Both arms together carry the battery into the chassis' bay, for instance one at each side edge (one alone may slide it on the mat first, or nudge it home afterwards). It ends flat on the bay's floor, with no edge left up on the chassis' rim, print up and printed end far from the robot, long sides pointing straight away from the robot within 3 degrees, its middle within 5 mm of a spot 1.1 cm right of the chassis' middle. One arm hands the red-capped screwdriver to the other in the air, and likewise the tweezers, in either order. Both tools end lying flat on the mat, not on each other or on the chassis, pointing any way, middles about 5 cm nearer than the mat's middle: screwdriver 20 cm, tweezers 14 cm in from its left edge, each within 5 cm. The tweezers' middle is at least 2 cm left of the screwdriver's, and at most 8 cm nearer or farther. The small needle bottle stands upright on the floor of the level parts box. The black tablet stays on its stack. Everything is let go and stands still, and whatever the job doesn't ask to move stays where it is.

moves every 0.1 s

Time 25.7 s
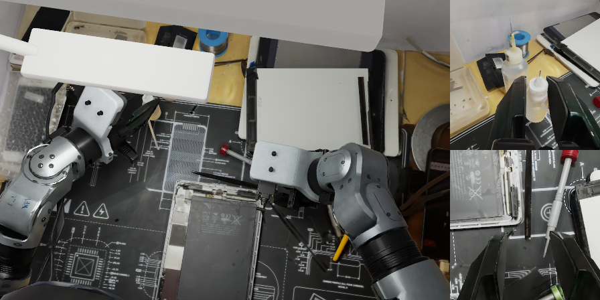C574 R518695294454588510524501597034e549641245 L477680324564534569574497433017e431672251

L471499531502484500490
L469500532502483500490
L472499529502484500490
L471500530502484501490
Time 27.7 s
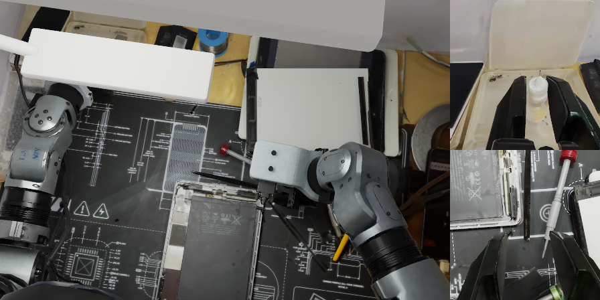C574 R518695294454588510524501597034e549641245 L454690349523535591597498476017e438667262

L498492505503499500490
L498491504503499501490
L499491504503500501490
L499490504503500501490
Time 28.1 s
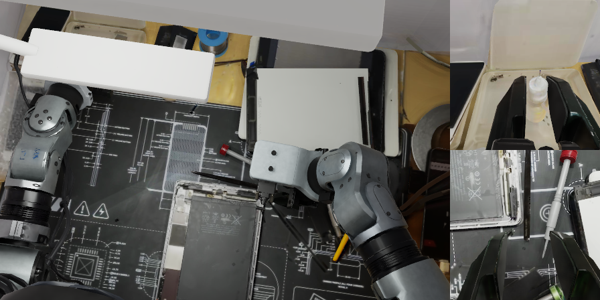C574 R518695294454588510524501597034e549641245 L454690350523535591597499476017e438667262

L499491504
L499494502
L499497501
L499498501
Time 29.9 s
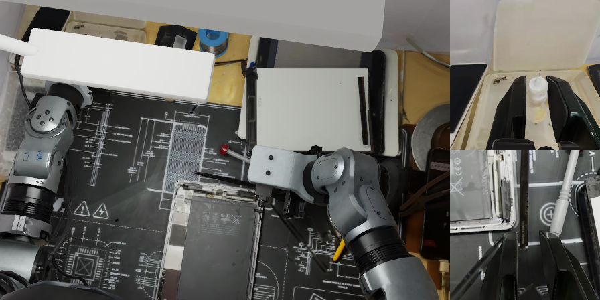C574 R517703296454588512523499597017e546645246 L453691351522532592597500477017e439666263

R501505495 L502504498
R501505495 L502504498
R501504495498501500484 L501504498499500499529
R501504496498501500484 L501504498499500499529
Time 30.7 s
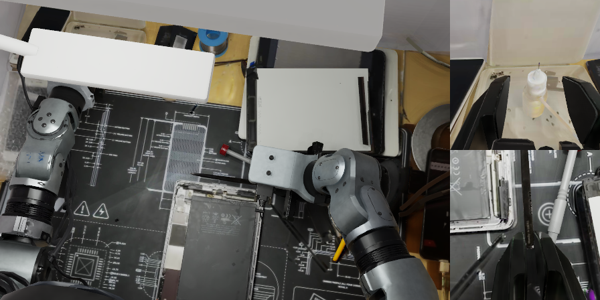C574 R517703296453588513523498597007e546645246 L454693350522533592597499476045e439667262

R500503496 L500498501
R500504496 L500498501
R500504495 L500498501
R500492496 L497491488
R500481496 L494484475
R500477498 L495480474
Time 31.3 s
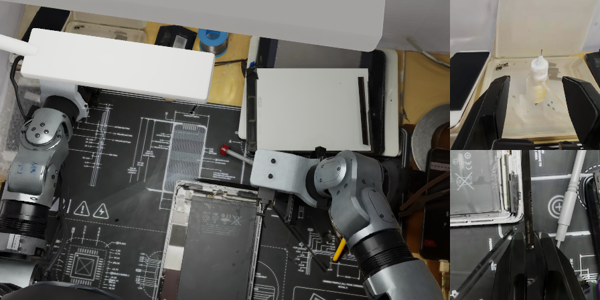C574 R519702293455589509524503597006e547644246 L452691345522534591597500477045e437670258

R494473507505496500495 L503480480504504501496
R489470513509491499495 L507487483505507503500
R487472516513487497495 L514495488507512506492
R487476517515484495495 L520500493508515508494
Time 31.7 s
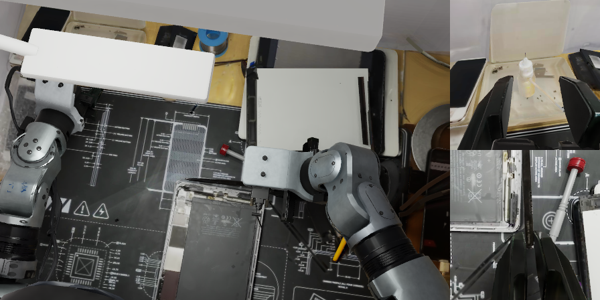C574 R515695294456589510514496599006e548641246 L454687340529529591595505468038e433672253

R485479517517483494495 L523503492509516510500
R485479517517482494495 L523507488509516510500
R484479517517482495495 L525505480509517510500
R485478518517482495495 L526503475509517510500
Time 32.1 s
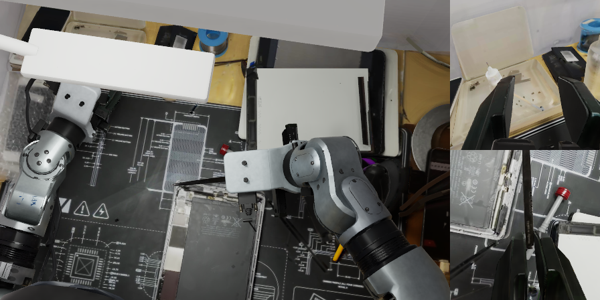C574 R511691297460591514493481598006e548639248 L462688336544524587585520452037e431672251

R484479517517483495495 L526500468509516510500
R484480516516484496495 L526495465509515509500
R487483513513487497495 L521494469507511507500
R488483513512488497495 L519493468506510505500
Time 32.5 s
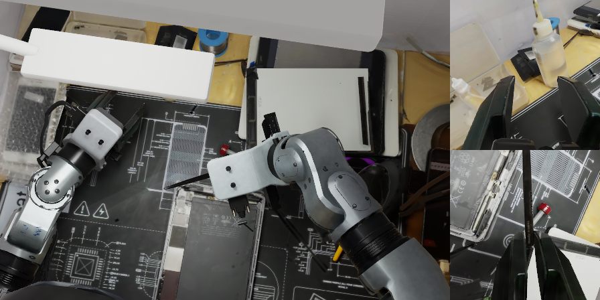C574 R507688300462591519475470592006e547637250 L470688325556521580574532440037e428673244

R488482513512488497495 L518493465506509505500
R487481514513487498495 L517494463506508505500
R487481514513487498495e496499505 L517492463505508505500
R487482514513487497495e495499506 L515492462504507504500
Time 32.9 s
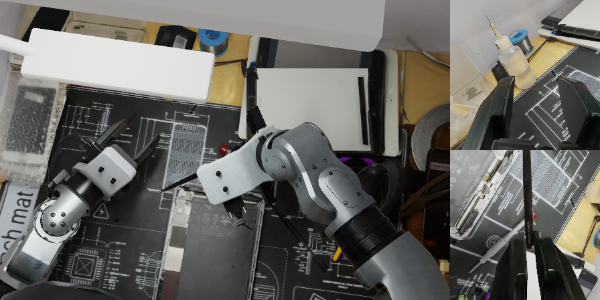C574 R504685302463590523461463584006e546637251 L476686312563520575565540435037e425673237

R488480515513488498495 L513493464504506504500
R493484512509492498495 L509494475503504502500
R492484511509493499495 L507495479502503502500
R492485510508494500495 L506497480501502502500
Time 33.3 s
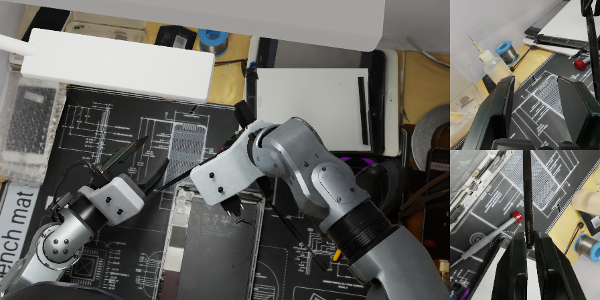C574 R502683304464590526452458577006e545637252 L479683304566519572560544433037e423673231

R492485510508494500495 L505498480501502502500
R492486509507494500495 L504498483
R493486509507495500495 L503499486501501501500
R494487508507496500495 L502500488
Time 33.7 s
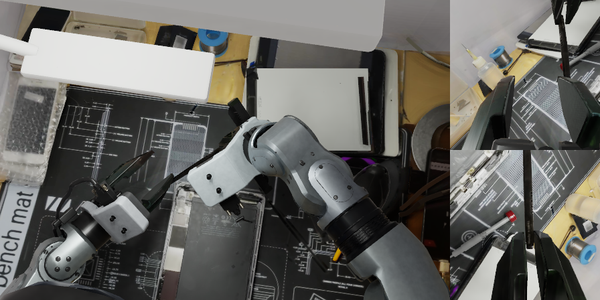C574 R501682305464589527448456573006e544636253 L481682299568519571558546433037e422672228

R494487508506496500495 L502501490500501501500
R494487508506496501495 L501501490
R494487508506497501495 L501501490
R495487508506497501495 L501501490500500501500
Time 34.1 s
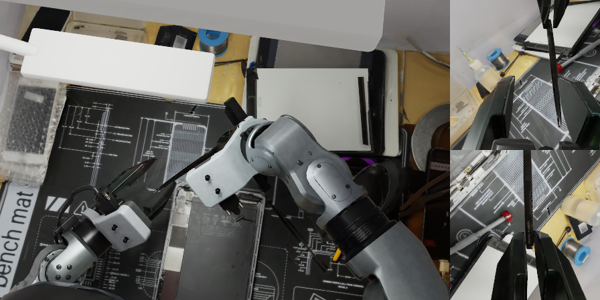C574 R500681305464589528445455571006e544636253 L482681296569518570557547432037e422672227

R495488508505498501495 L501501492
R495488507505498501495 L500502494
R496489507504499501495 L499503496
R497488507504499501495 L498503497
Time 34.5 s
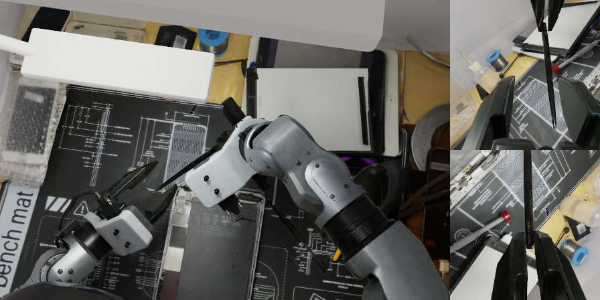C574 R500681306464589529444455569006e544636253 L483681295569518570556548433037e422672226

R497488507504499501495 L498503497
R498491506503499501495 L498503497
R499494504 L499501498
R499497502
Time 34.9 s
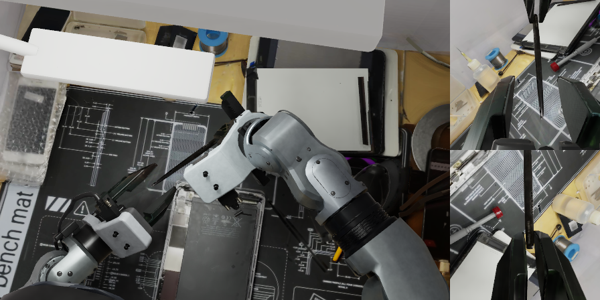C574 R499679307463588531444453568006e544635254 L482682294569519570556547432037e421671225

R499498501
hold
hold
hold
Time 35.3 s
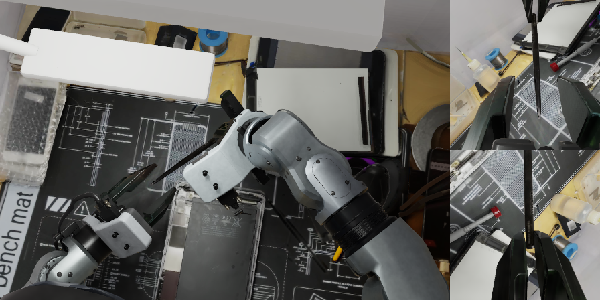C574 R499678307463587531444452567006e544635254 L482682294568519570557547432037e422672226

hold
L506502506
L512503511500500499500
L510504510
L509507508499500500493
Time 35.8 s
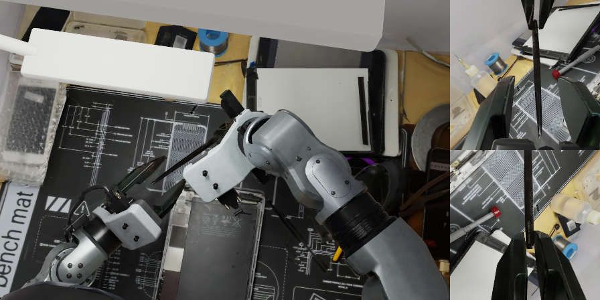C574 R499678307463587531444452567006e543635254 L485681297569517570557547433035e424673228

L509506509500500500493
L511505510
L507504506
L505503505
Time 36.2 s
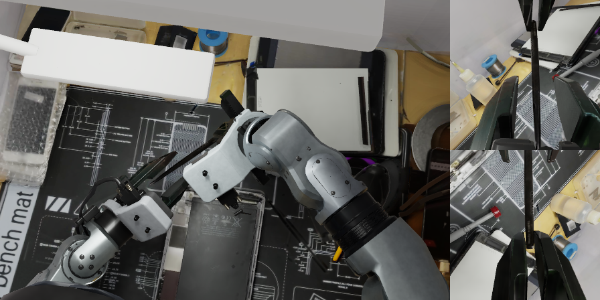C574 R499678307463587531444452567006e543635254 L488683299569517570557547433030e427674231

L505503505500500499500
L506503507
L507502506
L507501506
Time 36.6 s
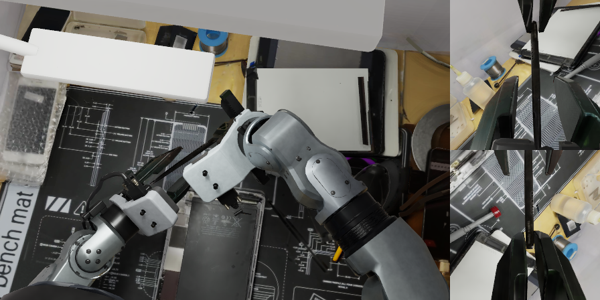C574 R499678307463587531444452567006e543635254 L490683301569516571558547433030e428675233

L506502505
L503503504500500500470
L501502502500500500470
L501500501500500500484
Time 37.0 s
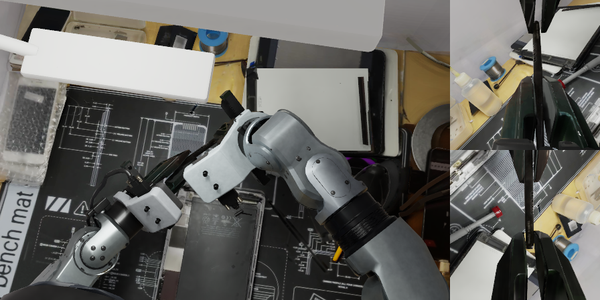C574 R499678307463588530443453568006e543635254 L491684302568516571558547433007e429675234

L501500500500501500494
L501500500500501500494
L501500500500501500494
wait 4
R499500500500500501525
R499500500500500501525
R500501499500500500518
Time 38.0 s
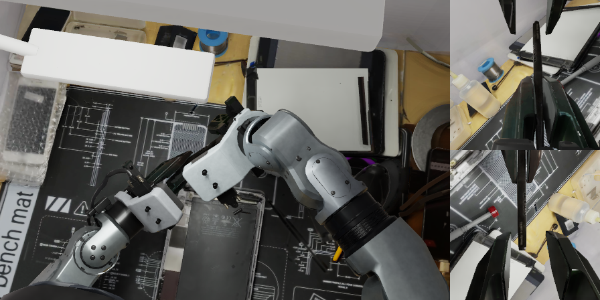C574 R499678308462587532444451567028e543635254 L491684302569516570557547433007e429675234

R501501498
R501501498
R502502499
R502502499
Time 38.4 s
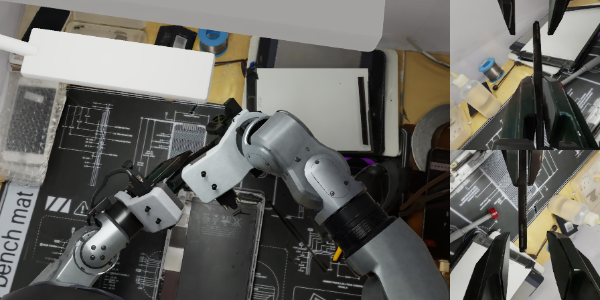C574 R498678307462587531444451567030e544634254 L491684302569516570558547433007e429675234

R508488495
R513475490
R511473490
R504482496497504503500
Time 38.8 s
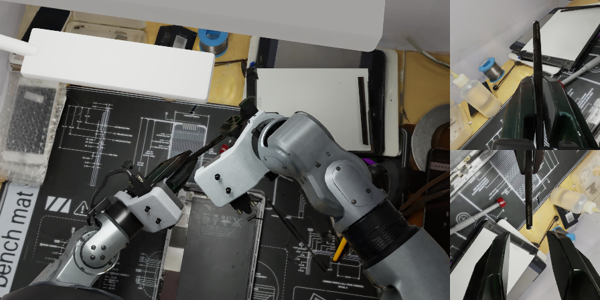C574 R503672305463588531444452568030e547632251 L491684302569516571558547433007e430675235

R502491503494509506500
R503501508492515508500 L503494511492499498494
R502508512491517509500 L505489523485497496494
R503513511490519509500 L499490521480496495494
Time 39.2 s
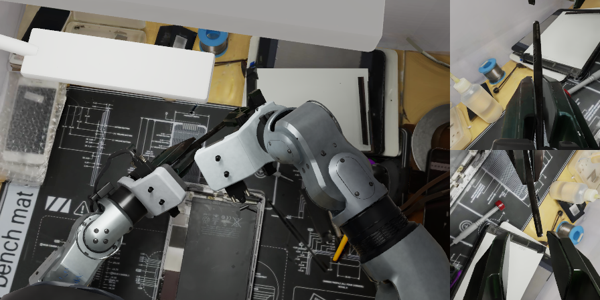C574 R504672307461587529461455580030e546633252 L493681307568521570560539430007e432676238

R505515510489520509500 L490498511478496496494
R507516507489520509500 L480505498478496496494
R507516505489520509500 L475506492478496495494
R508515502490519509500 L470509484480496495494
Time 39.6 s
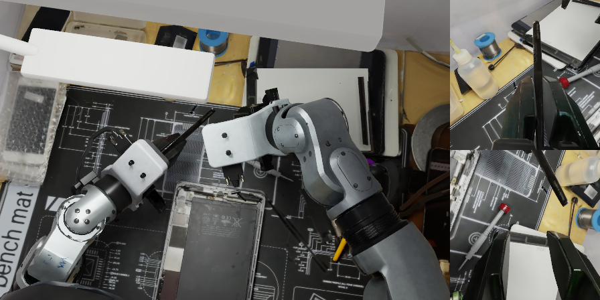C574 R506678309458587527485464592030e544636253 L486682307566536567565517426007e433676239

R508514501490517508500 L468511479481497495494
R506511500493513506500 L474508482486498496494
R505510499494512506500 L475507482489498496494
R507511497494512506500 L474509479489498496494
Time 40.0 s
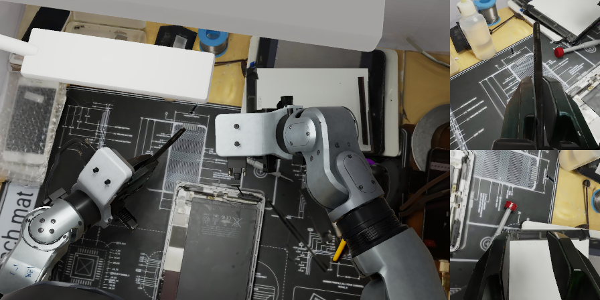C574 R508683309456586526504473596030e544638252 L476687300565545562569501427007e429675233

R507511496493512506500 L471511476488498497494
R508511496493513506500 L472509477489498497494
R509511495493513506500 L471510476489498497494
R509512493493513506500 L471511475490498496494
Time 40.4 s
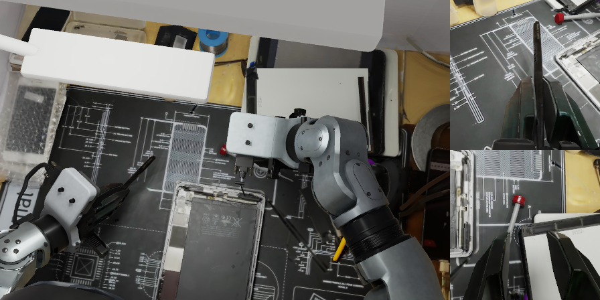C574 R511687307454585525520482596030e545641250 L466691291564552556571487431007e425673224

R511512492493513505500 L471511475490498496494
R511512491493513505500 L471509475491498496494
R510511491494512506500 L472509477491498497494
R512514488493514507500 L479514484493499498494
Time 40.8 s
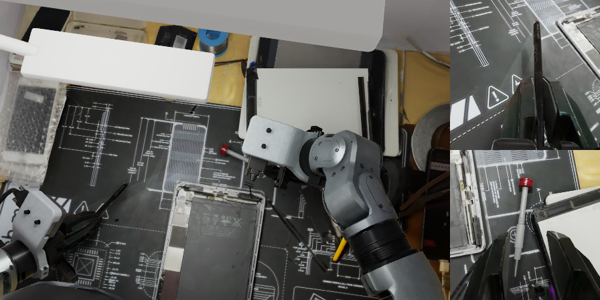C574 R515692303452584525536493593030e547643247 L457695283565556552572477434007e422669216

R515516485491517508500 L487519490496500499494
R510511489494512505500 L493520495
R504503496497505502500 L496518496
L498511497
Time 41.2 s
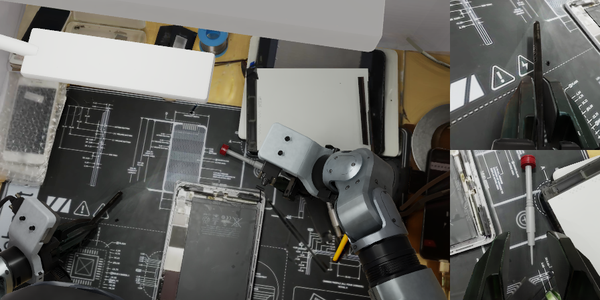C574 R518695300450583526548501588030e548645244 L455700281566556551571475435007e421668214

Re499504499 L498506497
Re499504499 L498504497
L498503497
L498503497499500501520
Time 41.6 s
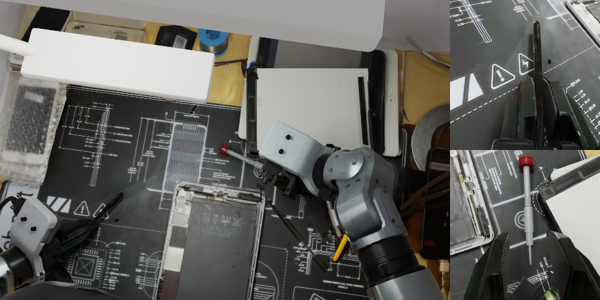C574 R519695300450583526548501588030e548645243 L455701281566556550571475435009e422668214

L498503497499499500520
L498502498499500500515
hold
hold
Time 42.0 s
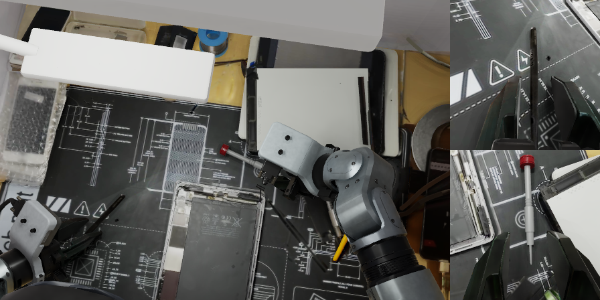C574 R519695300451583526548501588030e548645244 L455702281566556550571474435025e421668213

hold
hold
L499496500
L499491501
L501485504
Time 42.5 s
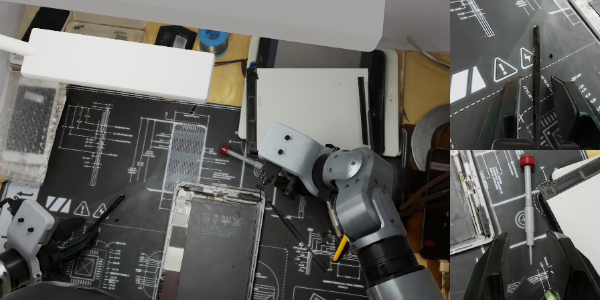C574 R518695300451583526548501588030e548645244 L454701281565557550572474435025e421668214

L503481507
L504484507
L503487506
L503489505
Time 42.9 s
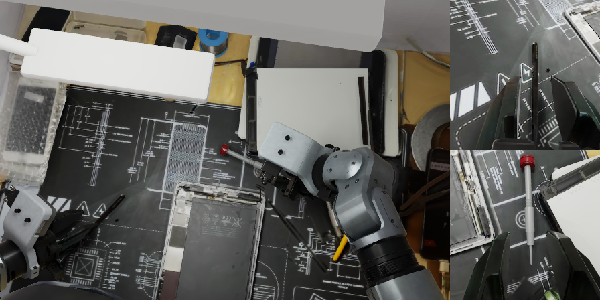C574 R518695300451583526548501588030e548645243 L454696283565557550572474435025e420668217

L502490505
L502491504
L503491505
L503491505
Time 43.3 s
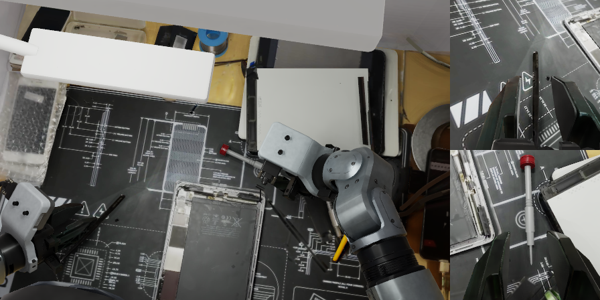C574 R518695300451583526548501588030e548645243 L454694285565557550572474436025e420669219

L503491504
L502494502
L502496501
L502497501
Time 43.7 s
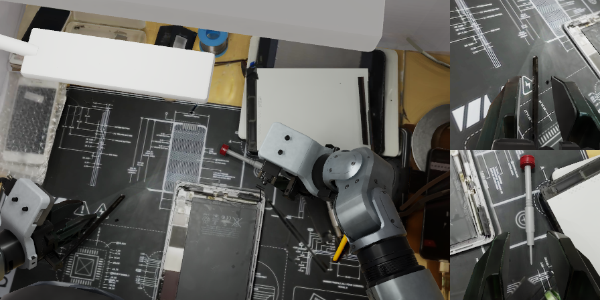C574 R518695300451583526548501588030e548645243 L454693285565557550572474436025e420669221

L502497501
L502497501
L502497501
L501497501
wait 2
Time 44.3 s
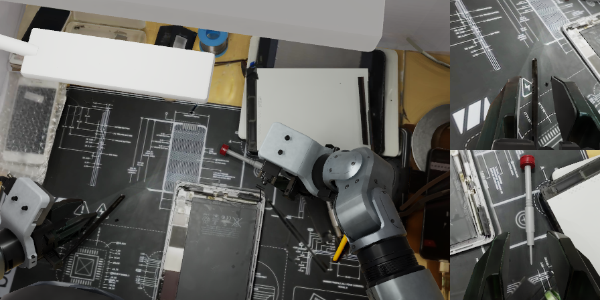C574 R518695300451583526548501588030e547646244 L455692286565557550572474435025e420670222

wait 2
R500507501500499500494 L512494507502503499508
R500514501500497500494 L524488515503506498508
R501518501500496500500 L530487517503507498505
R502516500 L531489514502508498500
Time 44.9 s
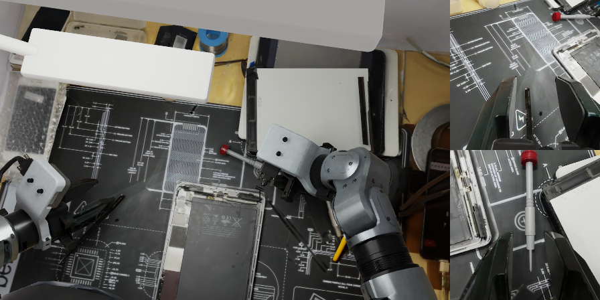C574 R518699301449583525545501589024e546647244 L462687292570552549567477429033e421672230

R502514500 L532490514501509498500
R501511500 L531491514501508498500
R501510499 L531491513501509498500
R501509499 L533490512502510498500
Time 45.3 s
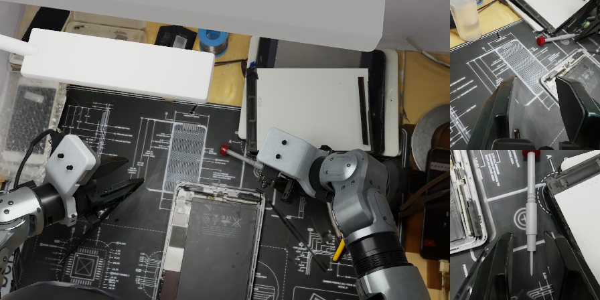C574 R518702301449583524544502590024e544649245 L473682297576548543558478422033e425673241

R501508499 L533489511503510497500
R501506500500499500492 L535490507504512497500
R501504499500499500492 L538490504506514496500
R501503498499500499495 L528493502505511497500
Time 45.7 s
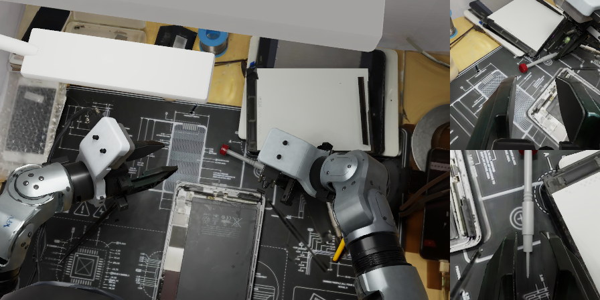C574 R518703302449582525544500590017e544649245 L485677300584542534545481413033e428672249

R500503497499500499483 L521499490505512496500
R500503497499500499483 L517502480507514496500
R501503497499500499493 L511506469508514496500
R501503497499500499493 L503509465507512497500
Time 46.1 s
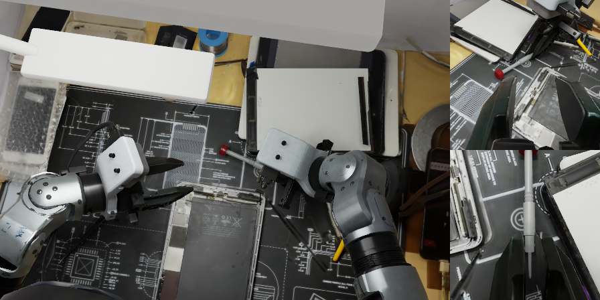C574 R518703301449582525544500590008e544649245 L489680292590537523531483406033e426672246

R501503497499500499493 L499507467507509497500
R501489498 L501500482506506497500
R501475497 L503497494505503498500
R496469496501494498493 L502497500503501500500
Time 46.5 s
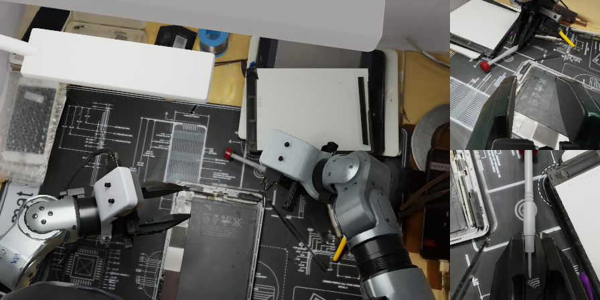C574 R520700299451584523544501590008e546647244 L489681285592533519524487404033e423672239

R489468498505488498493
R485473497507482495493
R486478495508480493493
R485480494508478492493
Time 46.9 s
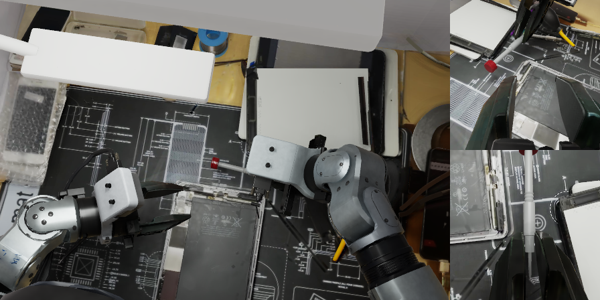C574 R515693297452586518525494597008e548643244 L489681285592534519524488404033e423672239

R485481494509478492493
R485481494509478492493
R486481494509478492493
R487482494508479493493
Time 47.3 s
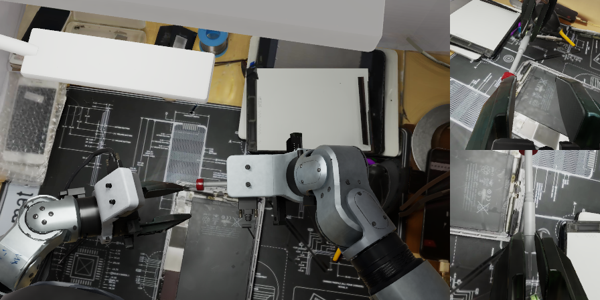C574 R511688293457590512499486599008e549640245 L489681285592534519524488404033e423672239

R489484495507482494493
R490486497506485495493
R493490500505490497493
R495491501505492497493
